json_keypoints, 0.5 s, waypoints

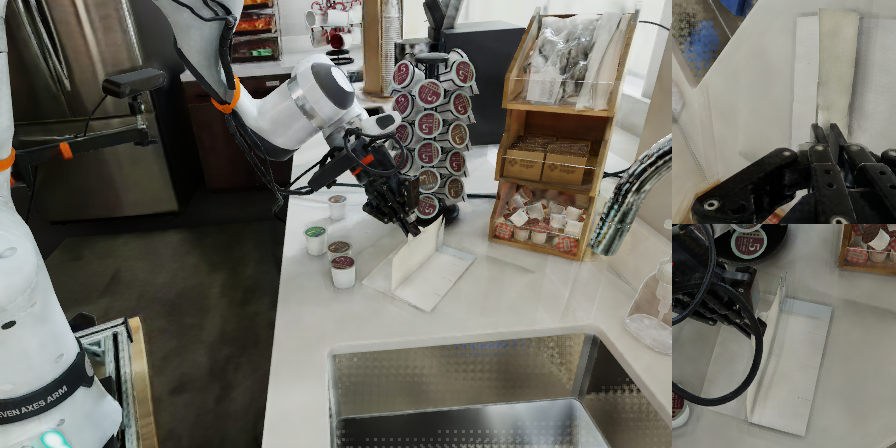R 592 20 85, 25 -56 -79, -36 70 -62, 8. Camera 203 -564 493, 34 81 -49, 90 -42 -7
{"arm": {"points": [562.4, 87.1, 179.2, 597.5, 9.5, 93.4, 587.4, 29.6, 75.9]}}

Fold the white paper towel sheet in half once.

{"arm": {"points": [554.6, 115.6, 162.4, 591.9, 35.2, 80.9, 585.7, 48.6, 67.3]}}
